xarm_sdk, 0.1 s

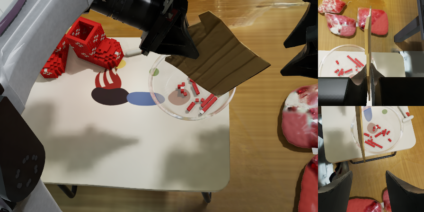R 307 -142 210, 12 85 -51, 98 -19 -8, 53. L 313 8 221, -12 -86 -50, -98 2 19, 2. Camera -12 -13 727, 40 13 -91, 5 -99 -12
right.set_servo_cartesian([306.8, -141.8, 210.5, -171.0, -58.9, 71.4])
right.set_gripper_position(517)
left.set_servo_cartesian([313.5, 8.1, 220.6, 158.9, -57.5, -73.4])
left.set_gripper_position(24)

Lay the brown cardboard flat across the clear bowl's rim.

right.set_servo_cartesian([305.9, -123.3, 199.3, -168.2, -57.3, 72.4])
right.set_gripper_position(394)
left.set_servo_cartesian([313.7, 8.3, 220.8, 158.9, -57.5, -73.4])
left.set_gripper_position(0)
